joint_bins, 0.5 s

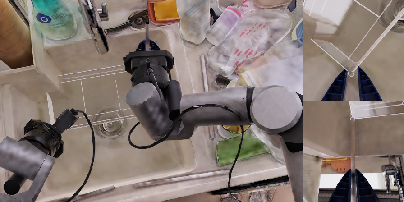R joints -87 -25 97 -78 157 -69 23, 587 -42 52, 81 -10 -58, 14 99 1, 8. L joints -21 46 -30 -96 -150 -64 -71, 428 279 -105, 42 -1 -91, -74 -59 -33, 20. Camera 188 22 910, 26 -5 -96, -19 -98 0

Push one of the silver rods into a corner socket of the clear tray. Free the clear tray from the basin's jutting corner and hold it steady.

134 136 136 125 148 113 144 0 128 128 128 128 128 128 128 0
